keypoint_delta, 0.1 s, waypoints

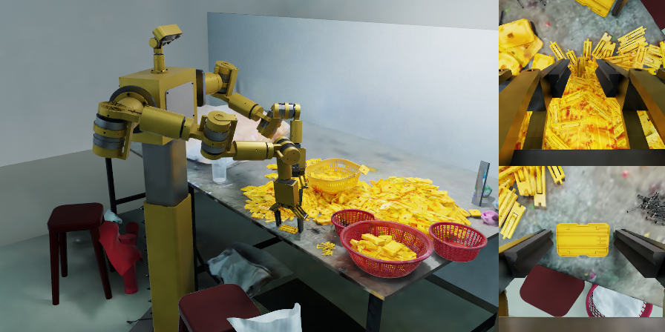R 158 869 1671, 12 97 20, 84 1 -54, 83. L 184 814 1795, -2 96 -28, -100 0 7, 36. Camera 873, 0 34 94, 100 0 0

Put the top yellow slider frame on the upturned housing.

R499494500498499504506500500 L501500500503500500494500501
